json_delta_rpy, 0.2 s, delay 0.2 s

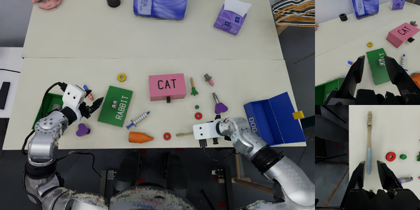R 267 -152 44, 2 18 -98, 95 31 8, 27. L 293 259 139, 78 -29 -55, -35 -94 0, 45. Camera 146 34 691, 27 2 -96, 19 -98 3

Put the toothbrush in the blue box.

{"right": {"position": {"x": 0.2, "y": -0.2, "z": -5.7}, "rotation": {"roll": -0.1, "pitch": 0.2, "yaw": 0.6}}, "left": {"grip": 0.55}}
